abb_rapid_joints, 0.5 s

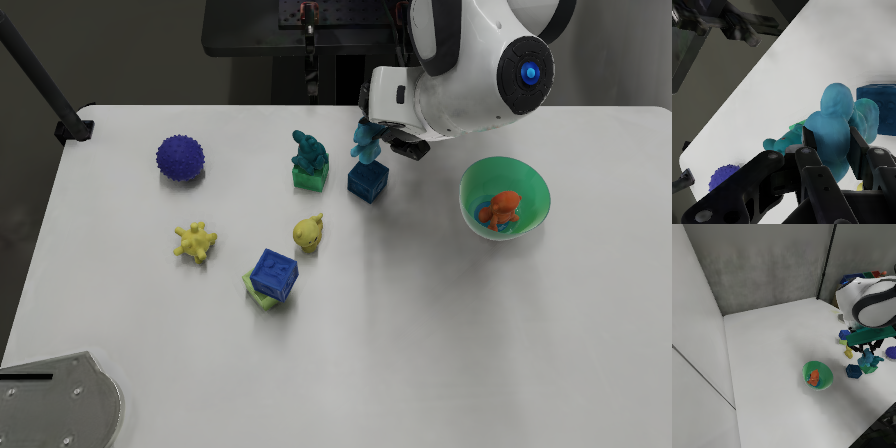R joints 14 31 -7 -117 -14 114 63, 452 -5 183, -46 -35 -81, 56 60 -57, 28. Camera 956 -73 836, -46 1 -89, 2 100 0
MoveAbsJ [14.5,30.7,-6.9,-116.6,-14.3,114.3,62.8], vmax, fine, tool0;
g_MoveTo 27.5;

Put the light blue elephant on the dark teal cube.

MoveAbsJ [14.6,31.5,-7.2,-115.9,-13.4,115.1,62.0], vmax, fine, tool0;
g_MoveTo 0.4;
